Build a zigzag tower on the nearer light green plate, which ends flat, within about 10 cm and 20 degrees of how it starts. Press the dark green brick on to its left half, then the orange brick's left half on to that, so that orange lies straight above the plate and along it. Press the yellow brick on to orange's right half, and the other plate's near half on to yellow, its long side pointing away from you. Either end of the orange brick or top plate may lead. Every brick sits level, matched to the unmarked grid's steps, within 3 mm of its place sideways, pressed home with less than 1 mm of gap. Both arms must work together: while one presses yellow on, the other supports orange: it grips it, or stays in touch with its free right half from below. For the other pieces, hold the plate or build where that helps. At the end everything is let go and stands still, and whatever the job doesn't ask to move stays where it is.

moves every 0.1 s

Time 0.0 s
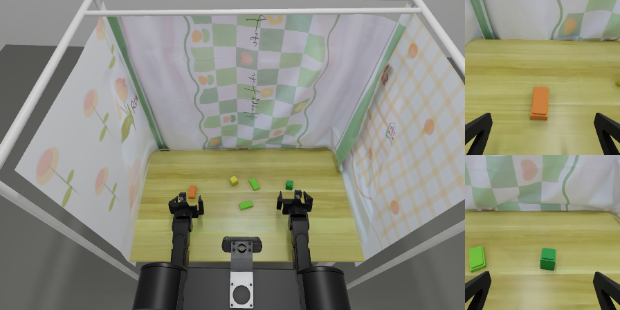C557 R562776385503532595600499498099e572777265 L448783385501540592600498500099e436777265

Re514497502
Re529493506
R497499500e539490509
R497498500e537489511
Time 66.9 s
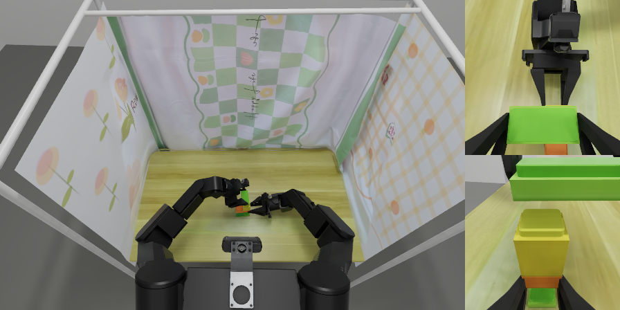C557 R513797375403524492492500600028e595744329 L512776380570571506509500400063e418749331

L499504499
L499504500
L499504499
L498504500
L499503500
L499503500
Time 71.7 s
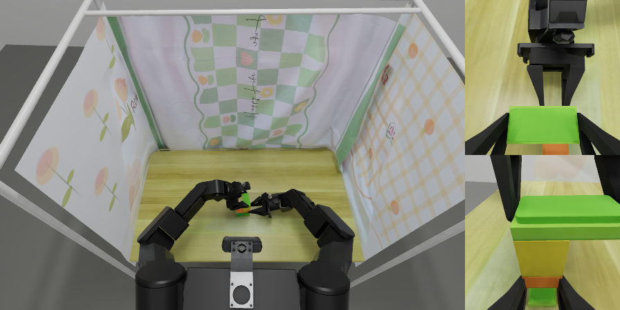C557 R513798375403525492492500600028e595744329 L513782379570571507509500400063e419751329

hold
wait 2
R499499500500500500507 L499504499500500500506
R499498501 L498508498
R498496502 L497511498
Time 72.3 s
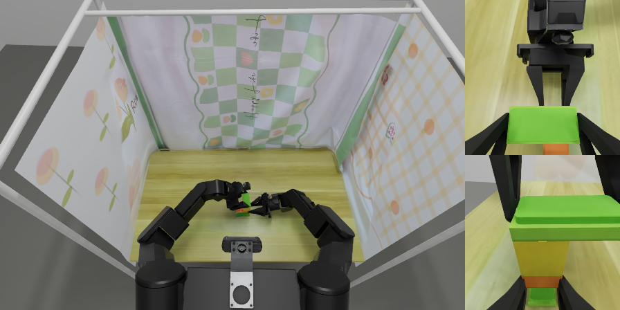C557 R513798375403525492492501600028e595744329 L514782379571571507509501400063e419751330

R497494503 L496515497
R497493504 L495515497
R497494503 L495515496497499502500
R497494503 L495515496497498502500
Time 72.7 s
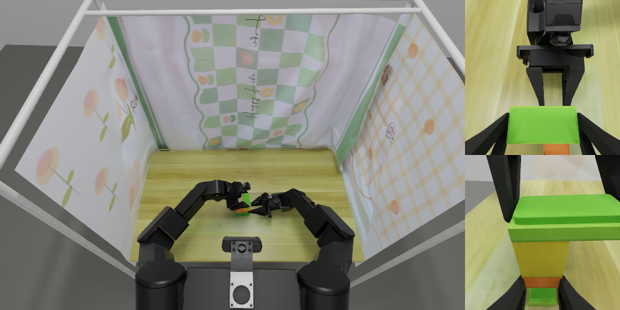C557 R514798375404526492492501600028e596744329 L514782379571570507508502400063e419751330

R497494503 L495514496497498502500
R497494503 L495514495497499502500
R498496502 L496511496497499502500
R499497501 L497509496498499502500
R499499501 L498508497
R500500500 L499504497
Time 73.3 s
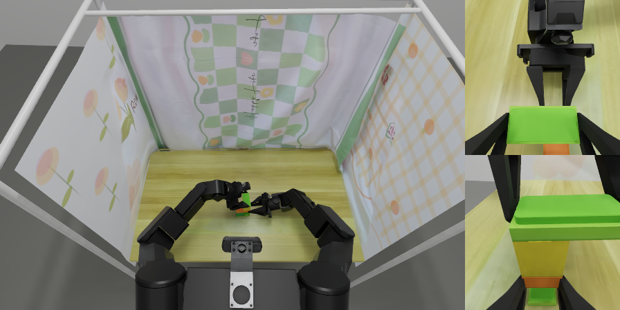C557 R514798375404526492492501600028e596744329 L514782379571570507509501400063e419751330

R500501499 L500502498
R501502499 L499502498
R501502499 L499502499
R501502499 L499502499
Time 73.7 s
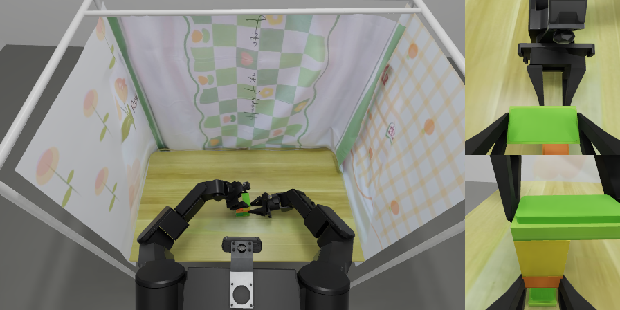C557 R514797375403525492492500600029e595744329 L513782379570571507510501400063e419751330

R501502499 L499502499
R501502499 L499502499
R501502499 L499502499
L499502499
L499502499
L499502499
hold
R500501499500500500507
hold
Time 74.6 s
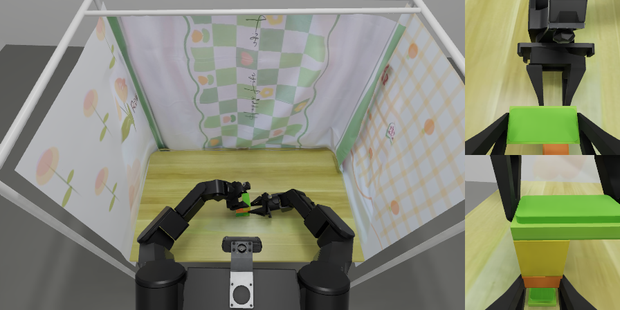C557 R513798375403525492492500600029e595744329 L513782379570571507509501400063e419751330

R500501499500500500490 L500498500499500500490
L500495500
L500495500
L501492501
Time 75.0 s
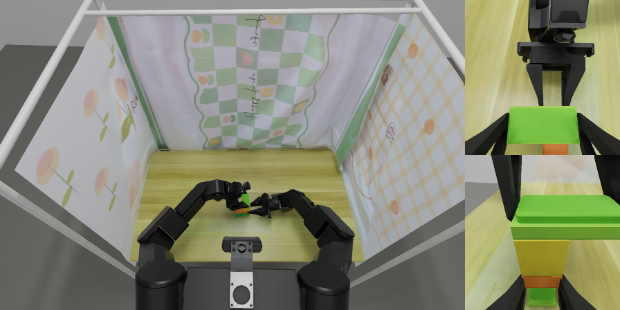C557 R513798374403524492492500600029e595744329 L513782379569572506510499401063e419751330

L501490502
L501490502
L501491502
L502491502
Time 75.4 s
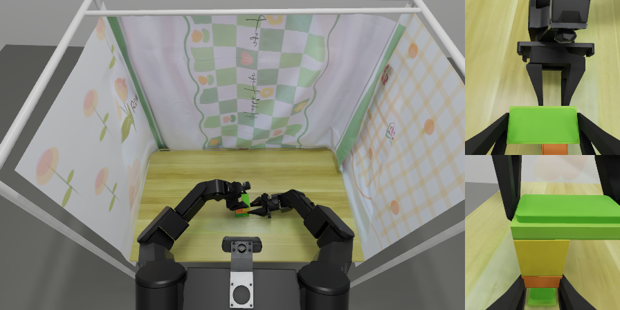C557 R513798374403524492491500600029e595744329 L513782378568573506510498401063e419751330

L502491503
L502491502
L502491502
L502491502
L501493502
L501494503
